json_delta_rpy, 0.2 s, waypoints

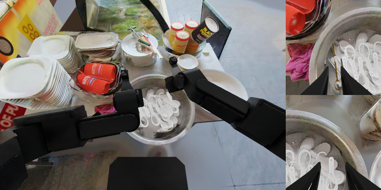R 566 -107 135, 44 16 -88, 33 -94 -1, 45. L 474 85 163, 49 6 -87, 16 -99 2, 21. Base. Camera 220 28 638, 50 0 -87, 0 -100 -1

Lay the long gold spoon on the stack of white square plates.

{"right": {"position": {"x": -0.6, "y": -0.7, "z": -2.1}, "rotation": {"roll": -0.2, "pitch": 0.2, "yaw": 0.0}}, "left": {"position": {"x": -10.0, "y": -1.0, "z": -9.6}, "rotation": {"roll": 0.4, "pitch": 1.2, "yaw": -0.2}}}
